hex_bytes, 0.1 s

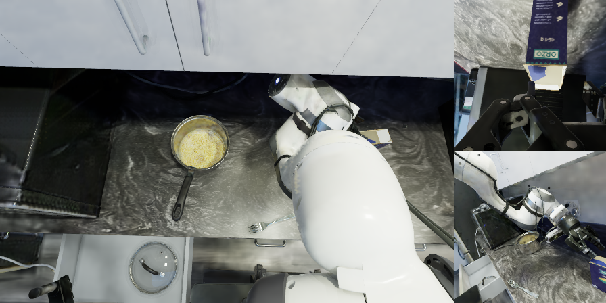R 382 691 281, 79 61 -8, 3 9 100, 55. Camera 842, 0 95 30, 100 0 0

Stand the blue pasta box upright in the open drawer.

81E8068727AC8A47FA1CE
